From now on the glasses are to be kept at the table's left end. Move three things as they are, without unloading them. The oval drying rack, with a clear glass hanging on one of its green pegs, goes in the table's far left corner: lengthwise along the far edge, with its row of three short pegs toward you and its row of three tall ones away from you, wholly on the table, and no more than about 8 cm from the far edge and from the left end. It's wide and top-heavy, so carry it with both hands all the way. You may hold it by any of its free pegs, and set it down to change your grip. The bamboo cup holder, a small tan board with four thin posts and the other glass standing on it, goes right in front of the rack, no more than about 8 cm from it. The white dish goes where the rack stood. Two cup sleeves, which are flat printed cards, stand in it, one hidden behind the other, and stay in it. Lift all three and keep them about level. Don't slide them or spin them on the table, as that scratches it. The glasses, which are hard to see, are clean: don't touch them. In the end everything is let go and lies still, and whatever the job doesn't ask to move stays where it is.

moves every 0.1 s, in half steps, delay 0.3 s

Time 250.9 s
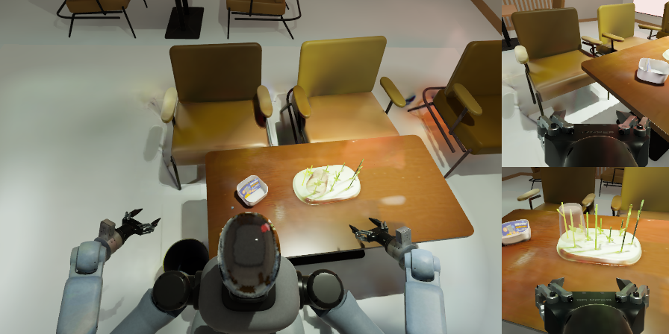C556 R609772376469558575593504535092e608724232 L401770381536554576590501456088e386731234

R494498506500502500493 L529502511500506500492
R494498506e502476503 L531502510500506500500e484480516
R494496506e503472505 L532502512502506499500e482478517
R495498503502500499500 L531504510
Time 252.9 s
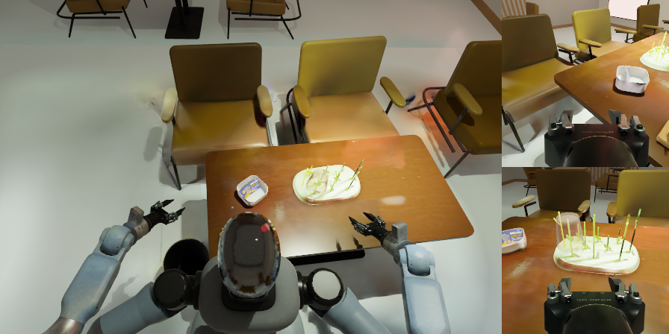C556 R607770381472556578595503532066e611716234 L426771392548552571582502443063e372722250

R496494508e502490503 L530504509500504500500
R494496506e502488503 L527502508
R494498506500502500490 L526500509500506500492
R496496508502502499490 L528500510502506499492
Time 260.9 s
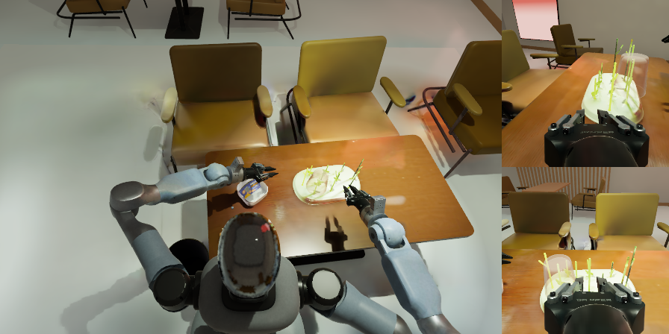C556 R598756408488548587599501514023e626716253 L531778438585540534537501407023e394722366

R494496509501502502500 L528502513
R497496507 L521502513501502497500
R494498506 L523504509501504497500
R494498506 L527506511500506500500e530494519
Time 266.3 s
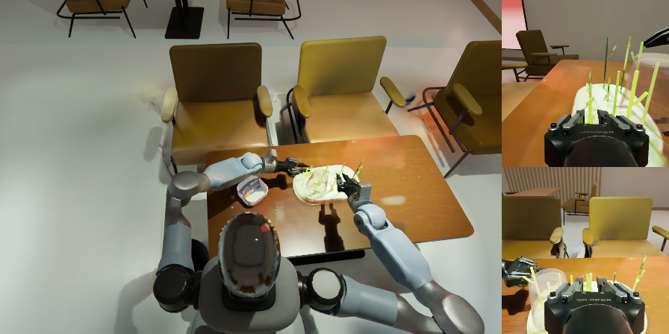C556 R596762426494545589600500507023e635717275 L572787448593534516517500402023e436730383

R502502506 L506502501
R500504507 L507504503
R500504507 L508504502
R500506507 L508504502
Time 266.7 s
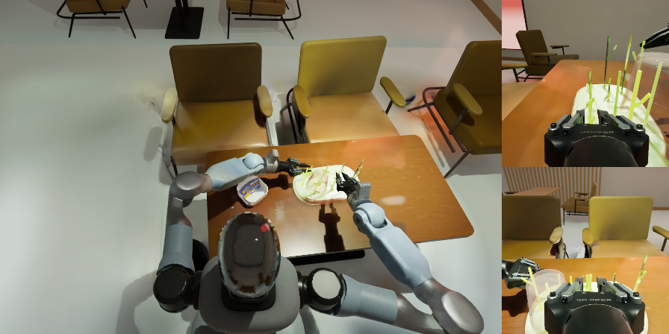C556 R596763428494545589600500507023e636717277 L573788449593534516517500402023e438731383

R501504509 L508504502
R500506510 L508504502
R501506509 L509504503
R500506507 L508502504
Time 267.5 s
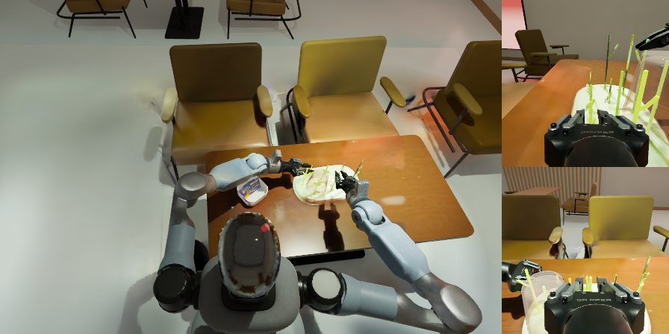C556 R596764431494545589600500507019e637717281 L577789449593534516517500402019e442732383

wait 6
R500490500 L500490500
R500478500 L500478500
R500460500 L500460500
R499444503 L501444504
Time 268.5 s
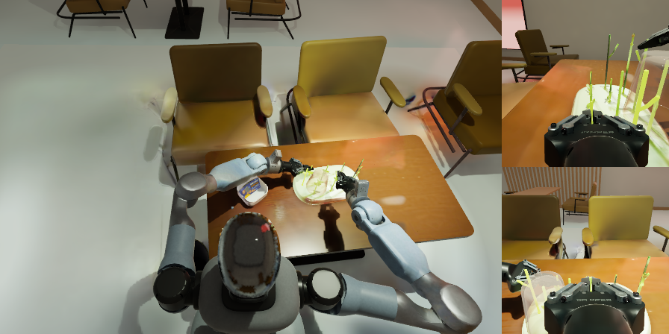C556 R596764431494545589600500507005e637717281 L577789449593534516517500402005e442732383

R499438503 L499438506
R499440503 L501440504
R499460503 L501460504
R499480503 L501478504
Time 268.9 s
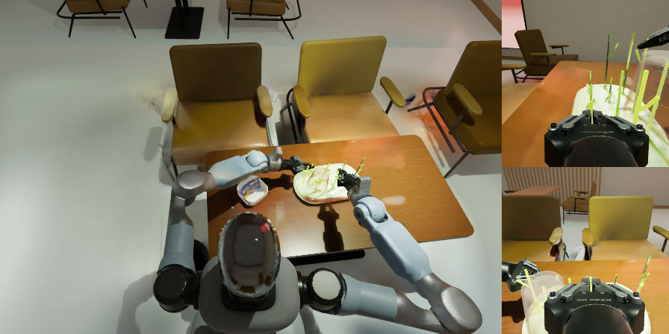C556 R596758430494546589600500507005e637717280 L577783449592535516517499401005e440728383

R501492502 L499492503
R501492502 L499492503
R501492502 L499492503
R500492500 L499492503
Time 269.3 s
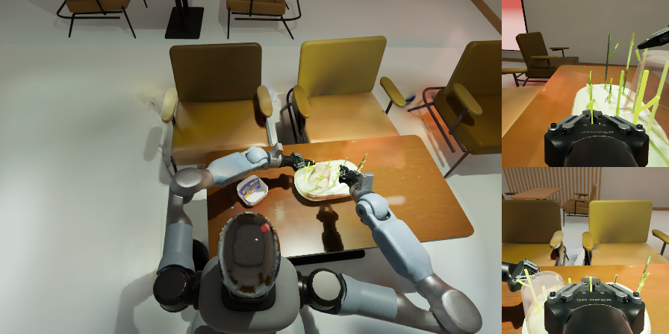C556 R596753431494545589600500507005e636718280 L577778449592535516517500402005e439725383

R501494502 L501492502
R501496502 L501496502
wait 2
R498498504500494500496 L494498499500492500496
R496498508500486500496 L487498499500486500496
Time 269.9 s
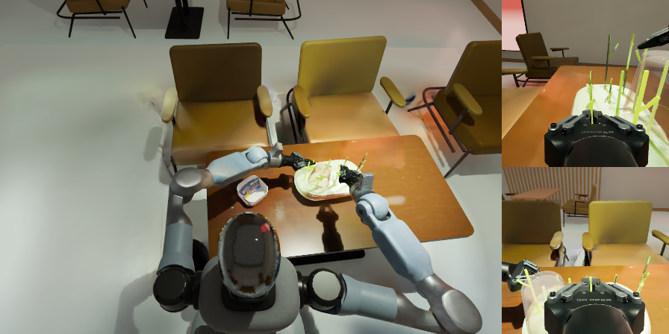C556 R596752431494545589600500507005e636718280 L577777449593534516517500402005e438725383

R493502512500476500496 L478502493501478502496
R493504514500472500496 L473504489501472502496
R502506511497484499496 L484506484498482501496
R501506512497482499496 L484508484498482501496
R497504517500474500496 L478504486500474500496
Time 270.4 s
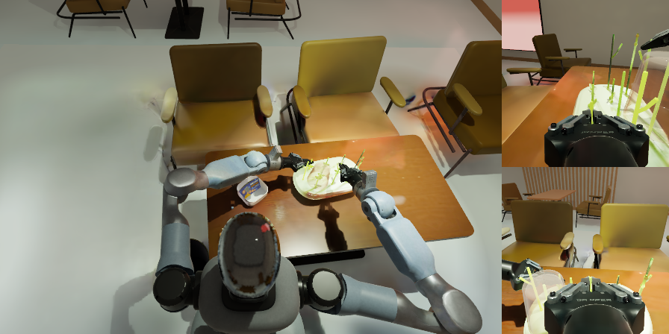C556 R594751433482544588598499521005e637718280 L573776450590534529530501405005e433724383

R498506516498480501496 L482506483500480500496
R497508517498480501496 L482508481498480501496
R495506521500474500496 L479506483500474500496
R497506517500478500496 L483506482500480500496
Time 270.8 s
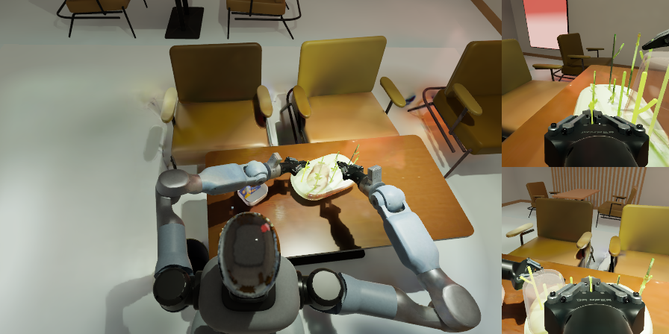C556 R592752435467545583593500537005e637718284 L569777449583534544546501411005e427724382

R493506519498480501496 L483506482499480498496
R489504522500476500496 L480504485499476498496
R490504521500478500496 L483506482500478500496
R491504518498480501496 L484504484500480500496
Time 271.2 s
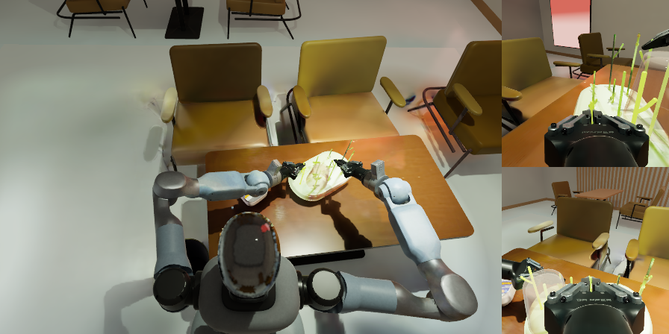C556 R589752438453545576585500552005e638718291 L564777448574534557561501421005e425726381

R487504521497480499496 L484506484500480500496
R484504523500478500496 L482506483499480498496e515498504
R491502516500486500496 L491504487499488498496e513490505
R493504514498490501496 L492504488501490502496
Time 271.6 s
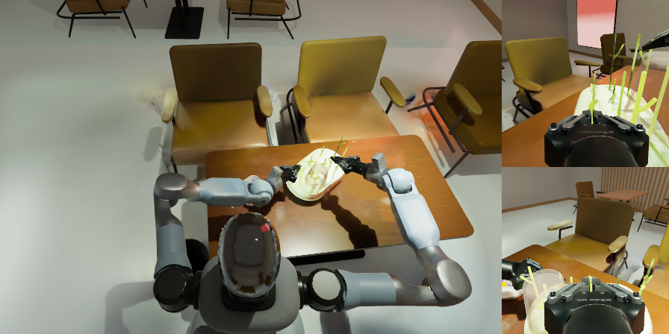C556 R586753441442545568576500565005e638718299 L559777447565534568572501431005e425728381

R487506516500486500496 L486504490501486502496
R481506518500482500496 L482504491501482502496
R481506518497484499496 L485506488498484501496
R481506518498484501496 L485504488500486500496
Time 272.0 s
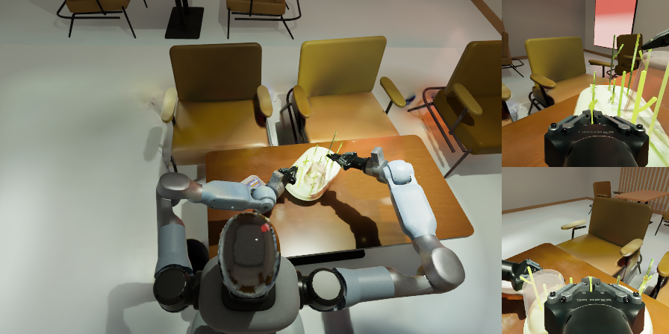C556 R582753444433545559566500575005e637718309 L555778446554534577582500442005e427727381

R479504519500484500496 L484502491500486500496
R480506516500486500496 L484506491500486500496e519496504
R480506516500486500496 L484504491500486500496e519494504
R481504515500488500496 L487504492501490502496
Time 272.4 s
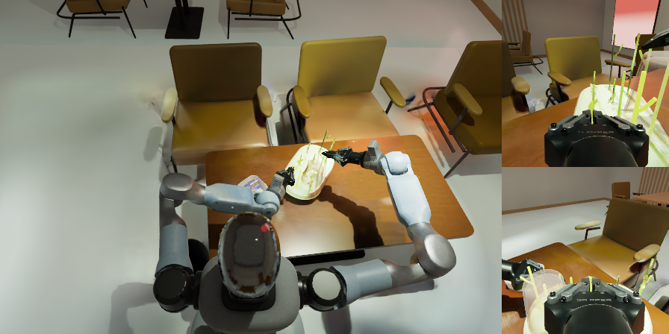C556 R577753447426545550556500583005e636719319 L550778445544534583589501453005e430728382

R481508515498488501496 L488506493501490502496
R480510516497488499496 L488508493500488500496
R480512516497486499496 L487512492500488500496
R481510515500488500496 L488510493500488500496
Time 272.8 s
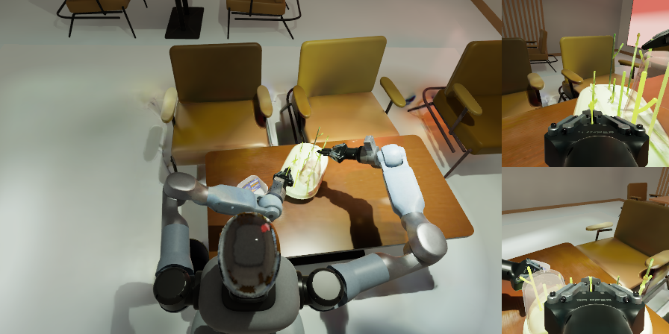C556 R572754450421545542546499589005e633719328 L545779445534535587593500463005e433728382

R483510514500490500496 L491508494503490501496e522492504
R488510511500492500496 L495506496501494502496e519488504
R490512510498494501496 L496510498501496502496
R493514507 L498512497501496502496
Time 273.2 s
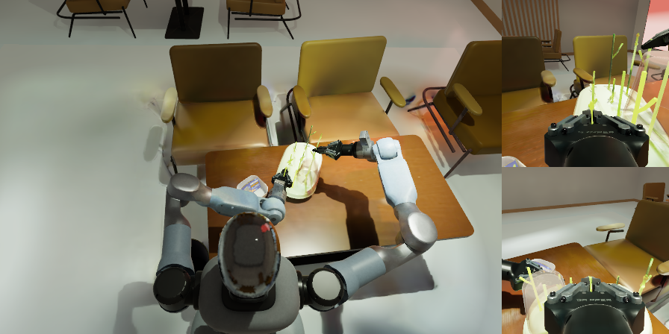C556 R567755452417545534537499593005e629719337 L541780444526535590596500473005e436730383

R493518507498496501496 L498516497501496502496
R493518504e490494517 L499516496
R493516504499498498496e491492516 L498514497500498500496e513496501
R493514504499496498496 L501512497500498500496e516492502
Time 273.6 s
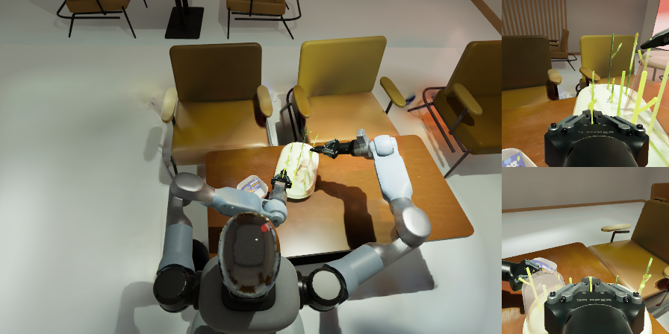C556 R565757454416545530533499594005e627720341 L540782444521535591597500477005e438729383

R494510506 L500508500503498501496
R496512505 L499508498503498501496
R495512503498498501496 L501510497
R497510502 L501508497501500502496
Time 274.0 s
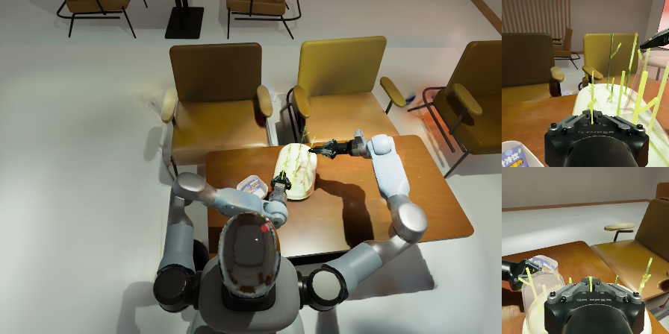C556 R564759454415545527530499595005e625719344 L539785444519535592598499480005e440729383

R498512501 L502508496
R500514500 L503510498
R500516500 L503512498e511496502
R500516500e498492504 L503512498e513494501
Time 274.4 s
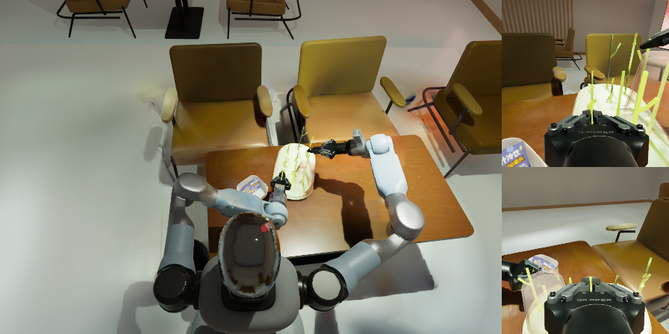C556 R563761455415545526529499596005e624719346 L538786444518535592598500481005e441729383

R500514500e498490504 L503510498
R499512503 L504510499
R499512503 L504510499
R498510501 L503508498
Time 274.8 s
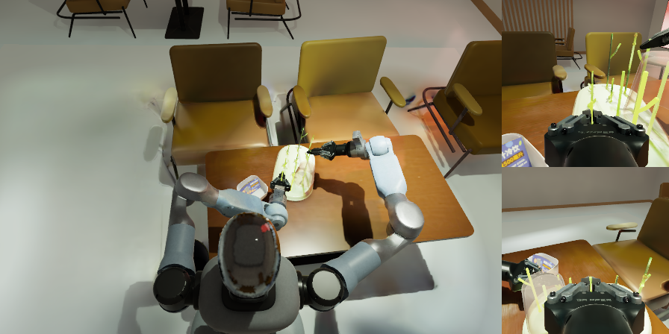C556 R563763455414545526529499596005e624719346 L538788444518535592598500481005e442729383

R500508500 L503506498
R500506500 L503504498
R500506500 L503504498
R500506500 L503504498
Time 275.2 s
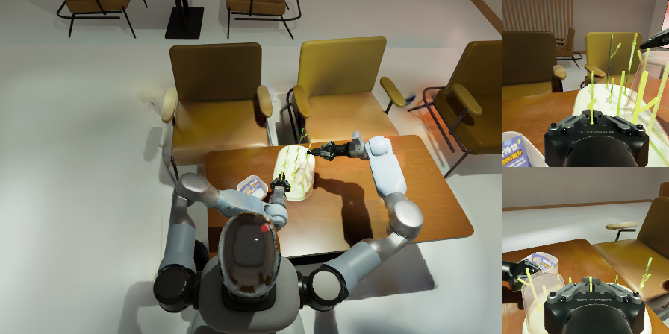C556 R563764455415545526529499596005e624719346 L538789444518535592598500481005e442729383

R500506500 L503504498
R500504500 L502502496
R499504498 L502502496
R499504498 L502502496
L502502496
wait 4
R499504498500500500518 L502502499500500500518
R499504498500500500518 L502502499500500500518
R499502498499498498515 L500502500498500501515
R501496502500500500505 L492500506500498500505
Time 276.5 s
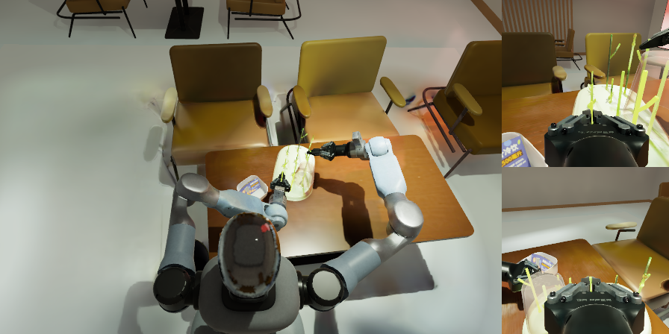C556 R563764455415545527529499596005e624719346 L539789444518534592598500481006e442730383

R502496503 L493496507
L494498506
L497498502
hold
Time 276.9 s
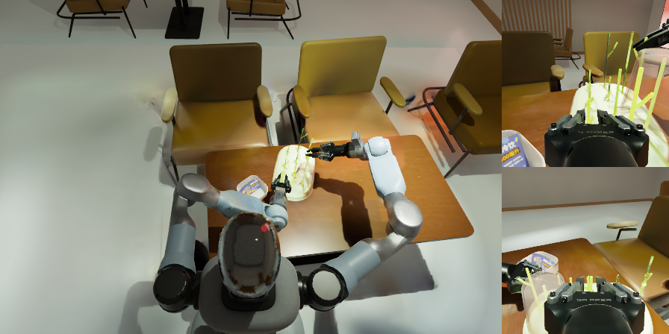C556 R563765455415545526529500596021e623719346 L539790443519534592598500480022e443730383

hold
hold
hold
R508496497 L498494489
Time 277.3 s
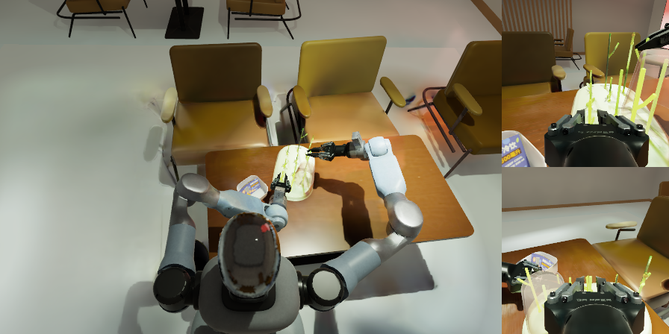C556 R563765455415545526529500596021e624719346 L539789444518534592598500481022e442730383

R515490494 L495490479
R524486496 L498486472500504500500
R527486496 L498486472
R525488495 L496486473
R522490497 L499488474498502501500
R512464485498494489500 L490470475496518501500
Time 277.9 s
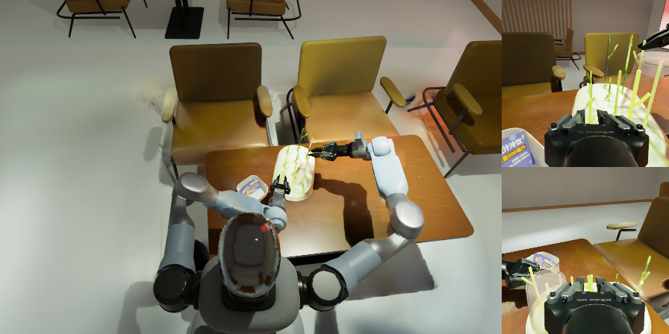C556 R565763454414545526529500596021e624719346 L538788441518534592598500480022e442729383

R503438472495488479500 L479452476494534502500
R488442475499490481500 L473456489496526501500
R478474479499492488500 L486474493497518499500
R479498476498494489500e501472494 L492486496498514501500
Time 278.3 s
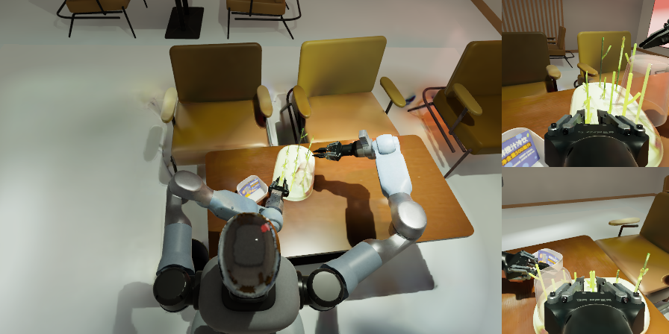C556 R569761451415548524527501596021e625717345 L537785435524536590597500474022e437726383

R481494479498494489500e501470494 L486488500497512502500
R480490477498494489500 L488488501497514502500
R481492479498494489500 L487486502498512501500e454492483
R479496480499494491500 L486490505498510501500e457494483
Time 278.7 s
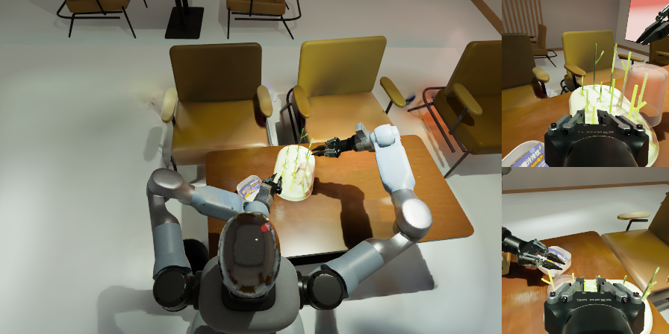C556 R566753446420557518521500598021e625710343 L533779434538539584591500459022e420718380

R479498480499494491500 L489492502497512499500
R478502479499494491500 L488490503498512501500
R478498479499494491500 L485490506498512501500
R478500479499494491500e497474495 L486492505497512502500
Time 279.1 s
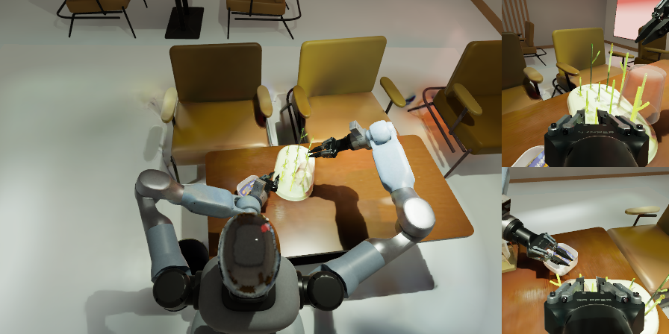C556 R562752442423563514517500598021e625706343 L530777435545541580587500451022e412715377

R478500481500494490500e497472495 L485494506497510502500
R482500483500494493500 L489494505498508501500
R480502485500494493500 L486496507499508503500
R479506483499494491500 L487494509499512503500
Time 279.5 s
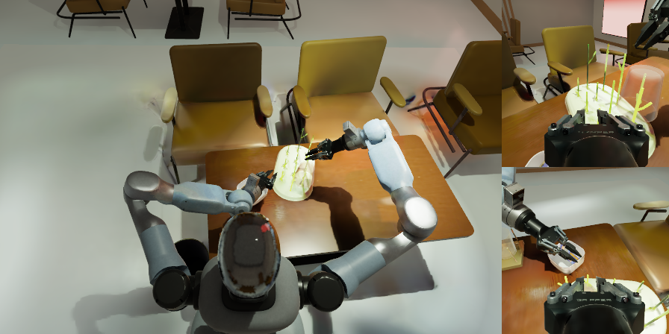C556 R557752438427567510513500599021e625703342 L528775436551543575583500444022e405712373

R475504481499492491500 L483492511498512501500
R476504482499492491500 L482492512498512501500
R476504482499492491500e491474504 L483492511499512503500
R476504482500492493500e491472504 L482492512499510503500
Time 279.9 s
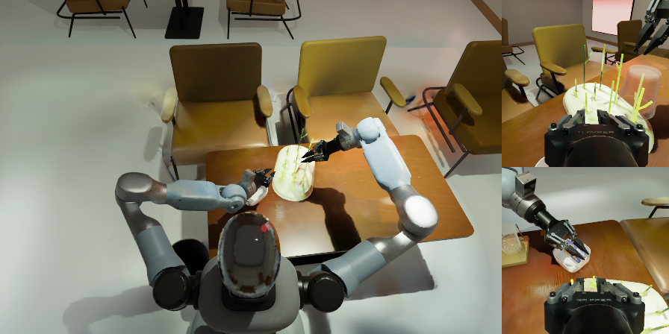C556 R553752435430571507509500600021e624701342 L526773437556544570578500437022e400710370

R477506484502490492500 L481492511499512503500
R477510484502490492500 L481492511498514504500
R474510484500488493500 L480490513498512504500
R475510485500488493500 L481488515498512501500
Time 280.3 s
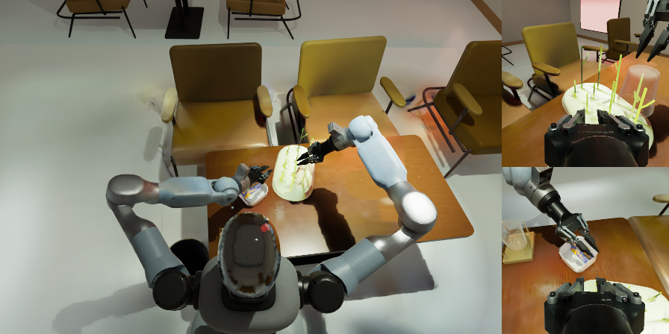C556 R548753432434575503504500600021e622697343 L523772438562546564572500430022e395708366

R477510487500490493500 L480490513498514501500
R485508488501492494500e487476506 L483494514499508503500
R484510491501492494500e484474508 L485492513499508503500
R482512491500490493500 L487492506498514504500
